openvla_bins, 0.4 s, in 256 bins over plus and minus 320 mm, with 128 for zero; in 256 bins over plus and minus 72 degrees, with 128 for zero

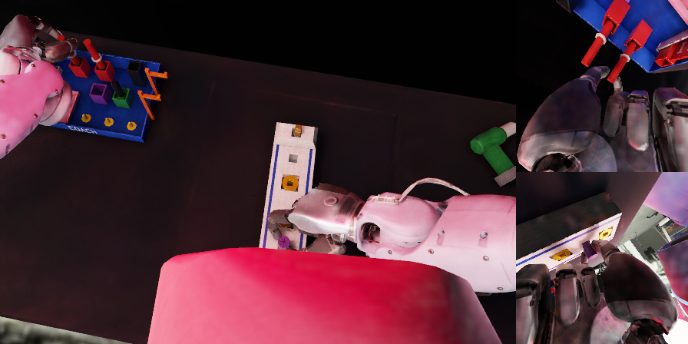R 43 122 727, -44 51 74, 47 83 -29, 17, tips -49 -75 197, -46 -101 197, -28 -75 101, -8 -76 93, 11 -84 84. L -367 -253 811, 27 -27 93, -90 -41 14, 17, tips -46 82 193, -44 106 191, -28 79 96, -7 80 91, 13 87 82. Camera 790, 0 -34 -94

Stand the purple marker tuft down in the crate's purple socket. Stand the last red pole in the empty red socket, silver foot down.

128 128 128 128 128 128 0 128 128 128 128 128 128 128 128 128 128 128 128 128 128 128 134 125 109 128 128 128 90 127 126 129 127 130 129 128 128 128 128 128 128 128 128 128
